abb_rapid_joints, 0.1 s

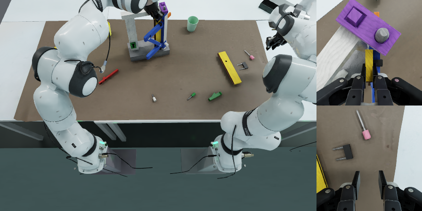R joints -28 -2 -1 -119 4 122 -33, 505 -655 186, 10 0 -99, 8 -100 0, 31. L joints -52 14 17 -86 -8 119 10, 603 9 305, 26 -22 -94, -64 -77 0, 13. Camera -226 3 1034, 40 0 -92, -1 -100 0
T_ROB_R: MoveAbsJ [-27.9,-2.1,-0.6,-118.7,3.5,121.6,-33.4], vmax, fine, tool0;
T_ROB_R: g_MoveTo 31.4;
T_ROB_L: MoveAbsJ [-51.9,13.5,16.7,-86.0,-7.8,119.4,10.5], vmax, fine, tool0;
T_ROB_L: g_MoveTo 13.0;

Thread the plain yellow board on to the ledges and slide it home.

T_ROB_R: g_MoveTo 31.8;
T_ROB_L: MoveAbsJ [-52.0,13.4,16.7,-86.3,-7.7,119.6,10.4], vmax, fine, tool0;
T_ROB_L: g_MoveTo 25.2;
